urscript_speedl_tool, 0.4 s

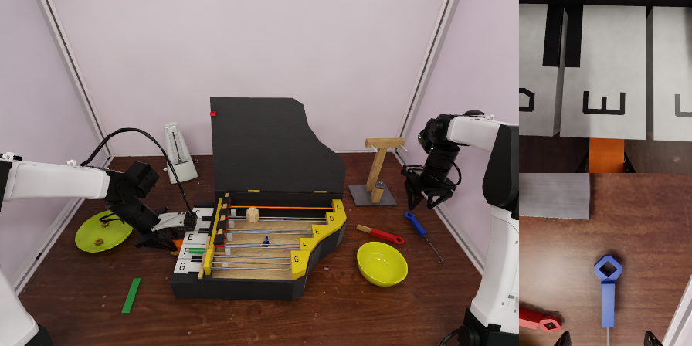R 451 558 552, 0 100 -6, 100 0 7, 53. L -226 587 445, 50 86 -1, -3 0 -100, 22. Camera 630, 0 62 78, 100 1 0

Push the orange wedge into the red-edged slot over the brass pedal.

speedl(in_tool([0.000, 0.000, 0.000, 0.00, 0.00, 0.00]), a=5) # right
rq_move(112) # right
speedl(in_tool([0.000, 0.000, 0.001, 0.00, 0.00, 0.00]), a=5) # left
rq_move(255) # left
